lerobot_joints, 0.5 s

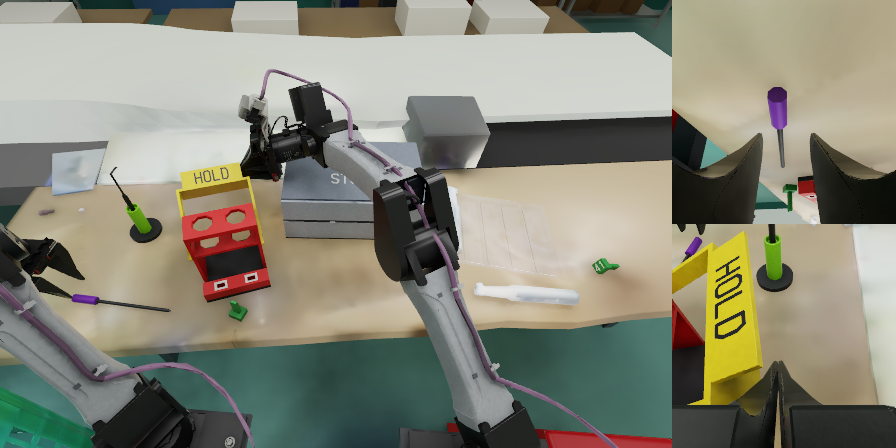R joints 31 150 136 -19 -68 -31, 446 217 141, -21 96 -21, 98 21 -1, 0. L joints 56 120 92 -68 5 -31, 217 494 49, 1 -13 -99, 100 -5 2, 35. Camera -69 -6 628, 64 3 -77, 7 -100 2
{"right_j1.pos": 30.9, "right_j2.pos": 149.9, "right_j3.pos": 135.8, "right_j4.pos": -19.3, "right_j5.pos": -67.8, "right_j6.pos": -30.8, "right_grip.pos": 0, "left_j1.pos": 55.8, "left_j2.pos": 119.6, "left_j3.pos": 91.7, "left_j4.pos": -67.8, "left_j5.pos": 4.7, "left_j6.pos": -30.9, "left_grip.pos": 41}

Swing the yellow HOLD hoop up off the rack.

{"right_j1.pos": 27.0, "right_j2.pos": 135.2, "right_j3.pos": 117.0, "right_j4.pos": -19.7, "right_j5.pos": -58.0, "right_j6.pos": -30.4, "right_grip.pos": 48, "left_j1.pos": 55.7, "left_j2.pos": 118.2, "left_j3.pos": 91.4, "left_j4.pos": -68.7, "left_j5.pos": 4.2, "left_j6.pos": -31.1, "left_grip.pos": 41}
